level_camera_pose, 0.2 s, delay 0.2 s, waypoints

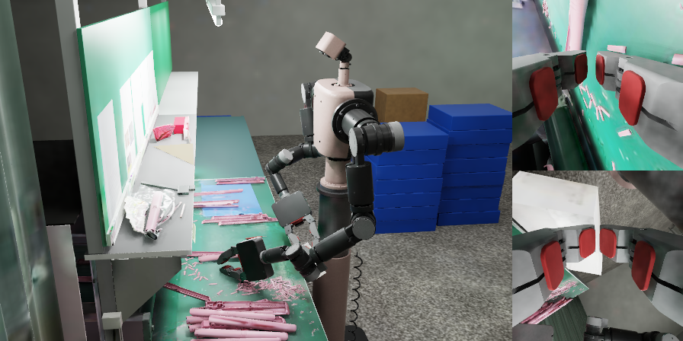R 235 1012 1782, 40 65 -65, 87 -48 6, 9. L -131 1008 1674, -61 50 61, 29 86 -41, 22. Camera 1027, 0 34 94, 100 0 0
R559753696540565435587452506009 L467752669439550561529586459022

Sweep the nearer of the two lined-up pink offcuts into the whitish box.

R559753696539565435588452505009 L470752671445549568524587457023
